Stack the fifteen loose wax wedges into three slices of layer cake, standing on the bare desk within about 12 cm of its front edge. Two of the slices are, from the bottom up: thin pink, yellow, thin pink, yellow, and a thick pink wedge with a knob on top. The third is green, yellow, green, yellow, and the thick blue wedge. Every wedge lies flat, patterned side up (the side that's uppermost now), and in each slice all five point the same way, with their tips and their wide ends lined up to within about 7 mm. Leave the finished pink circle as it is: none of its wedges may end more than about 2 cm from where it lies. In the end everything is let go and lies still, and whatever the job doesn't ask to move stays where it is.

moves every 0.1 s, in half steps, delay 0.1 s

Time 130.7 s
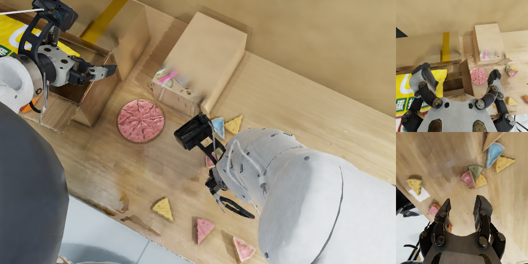C568 R513728319483596523575497566055e530598267 L450690367548556568582500443121e360677277

R515504536494466494500
R514506531493466493500
R512506530495466491500
R510506524495464491500e498534508
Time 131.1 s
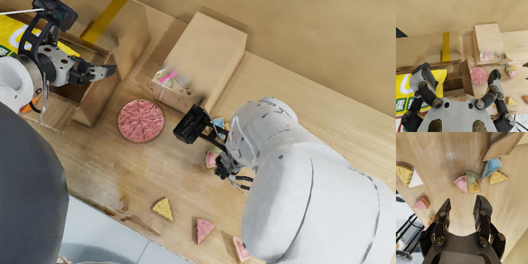C568 R515729325482597514555498583055e527603270 L450690367548556568582500443121e360677277

R509506523495466491500e502532508
R503504517498482497500
R499504514498482497500
R500506512497472495500
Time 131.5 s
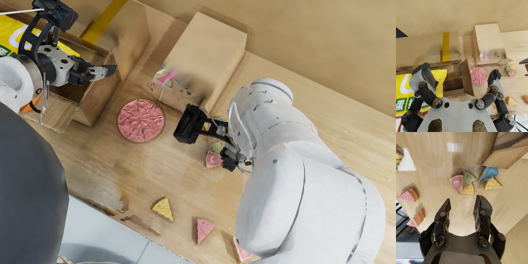C568 R517730328485599507537499593055e526608271 L450690367548556568582500443121e360677277

R502504511500480496500
R501508506499482494500
R503512505499478494500e504524502
R500514507497476495500e507528500
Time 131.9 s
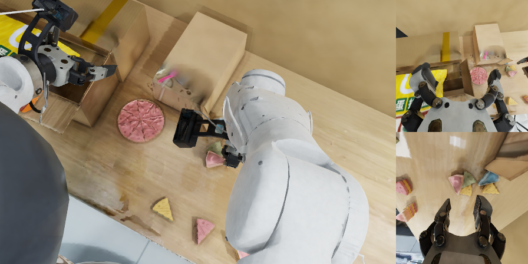C568 R518731330489599503520499598055e524611272 L450690367548556568582500443121e360677277

R498508504499488498500
R495502503
hold
hold
